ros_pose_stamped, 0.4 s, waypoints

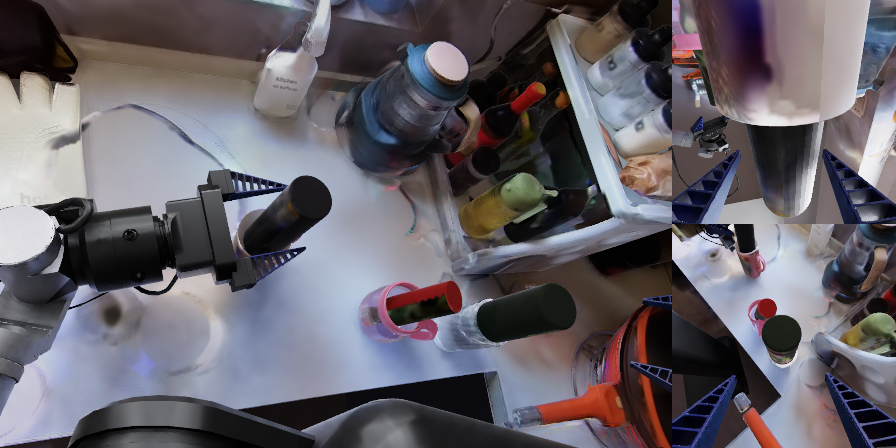R 265 -285 319, 23 63 -74, 94 -33 1, 91. L 310 156 191, 49 -87 3, 87 49 3, 82. Camera 63 243 709, 44 -25 -86, 19 -91 36
right_pose: {position: {x: 0.2647, y: -0.2852, z: 0.3190}, orientation: {x: -0.761, y: -0.539, z: -0.296, w: 0.207}}
right_gripper: {position: 0.0915}
left_pose: {position: {x: 0.3099, y: 0.1557, z: 0.1914}, orientation: {x: 0.359, y: 0.598, z: -0.353, w: 0.623}}
left_gripper: {position: 0.0823}

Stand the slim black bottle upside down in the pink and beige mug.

right_pose: {position: {x: 0.2647, y: -0.2850, z: 0.3191}, orientation: {x: -0.760, y: -0.540, z: -0.297, w: 0.206}}
right_gripper: {position: 0.0917}
left_pose: {position: {x: 0.2908, y: 0.1921, z: 0.1910}, orientation: {x: 0.359, y: 0.599, z: -0.350, w: 0.624}}
left_gripper: {position: 0.0832}
